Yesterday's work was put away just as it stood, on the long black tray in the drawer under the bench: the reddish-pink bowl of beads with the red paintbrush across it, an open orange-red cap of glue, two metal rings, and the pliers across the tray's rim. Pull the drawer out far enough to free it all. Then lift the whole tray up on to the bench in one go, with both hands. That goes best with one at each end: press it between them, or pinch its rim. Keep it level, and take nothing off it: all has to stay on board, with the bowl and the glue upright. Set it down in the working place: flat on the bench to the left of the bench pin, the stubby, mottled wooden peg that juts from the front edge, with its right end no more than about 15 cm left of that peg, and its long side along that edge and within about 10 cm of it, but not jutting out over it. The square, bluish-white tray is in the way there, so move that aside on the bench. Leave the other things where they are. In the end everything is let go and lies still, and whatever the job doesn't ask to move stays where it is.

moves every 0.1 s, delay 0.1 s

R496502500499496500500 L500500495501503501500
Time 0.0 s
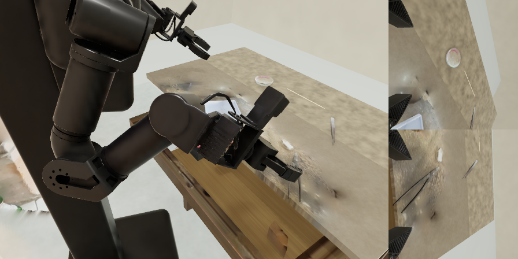C538 R558622375570561537547499412103e438607357 L519621536581559494495496400103e406610498

R493505499498492501500 L499501491502506502500
R487511495496487502500 L498502483503511503490
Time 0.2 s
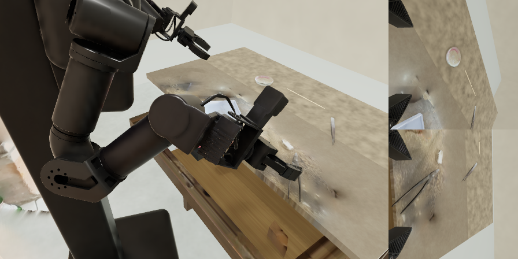C538 R557622376568561540552498415103e437606355 L519621535580560491491497400103e405610500

R483513494495483502500 L498502478504515503490
R480516492494483502495e485476465 L498502476505516504486e487488532
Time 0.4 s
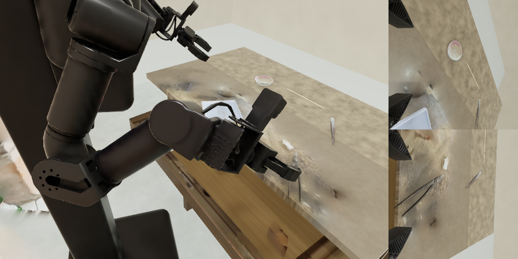C538 R555623376564562545560496420103e435604352 L519621531578561487484499401100e403609503

R480516493494482502495e488475465 L497504476505516505491e490487534
R479517491494482503493 L496503477505516505489
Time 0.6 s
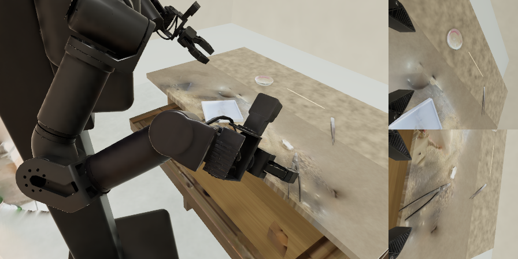C538 R551626376557564551570494429102e433600345 L518622526575563480473501404091e402606509

R480516493494482503495 L497503476504516504492
R481515493494482502495 L498503476505516504489
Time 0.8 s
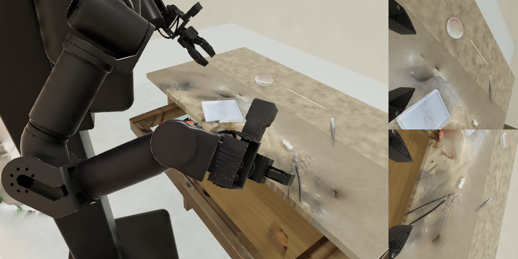C538 R547628375549567556579492439098e432596340 L518622522570566474463503407086e401604515

R481515494495482502500 L497503477505516504492
R481515493495482502500 L497502477505516504488
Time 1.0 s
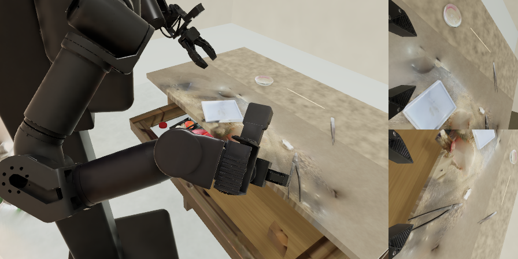C538 R543631374541570559587491451095e432593336 L517623517565569469453505412080e401602520

R481515494494482502500 L498503477504516504492
R481514494494482502495 L498503476504516504489
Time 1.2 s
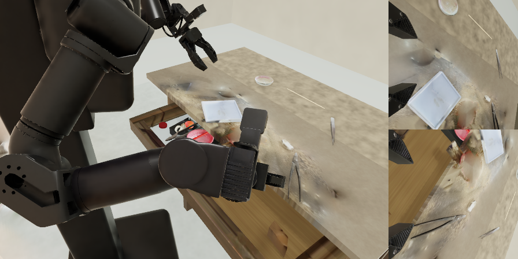C538 R538634373530573562594490467094e433589331 L516624511558573462441506420072e403599527

R481514495495481503495 L498502478505516504492
R481515495495481503494 L498502477505516504488
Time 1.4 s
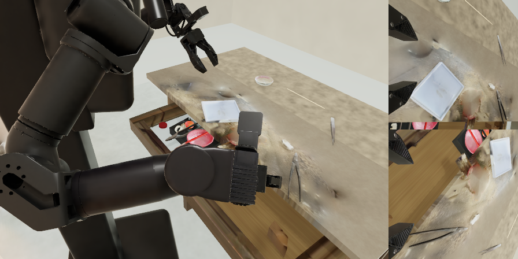C538 R535637372520575562598490480092e436587328 L516624506551575459432506427066e406597533

R481515495495481502500 L499502478505516504492
R481514495495481502500 L499502477505516504489
